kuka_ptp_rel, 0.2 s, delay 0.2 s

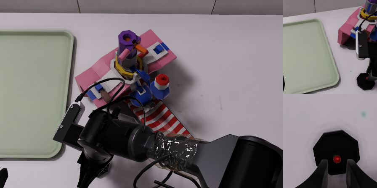R joints 65 126 -89 -2 50 -4, 195 108 60, 7 16 -99, 94 -34 1, 18. L joints -10 5 -35 -5 62 3, 108 267 301, 85 -22 -48, -24 -97 2, 98. Camera -28 -8 864, 43 2 -90, 2 -100 -1

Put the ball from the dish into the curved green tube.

R: PTP_REL {A1 -0.04, A2 0.56, A3 -0.01, A4 -0.01, A5 -0.54, A6 -0.02}
L: GRIP(99.5)
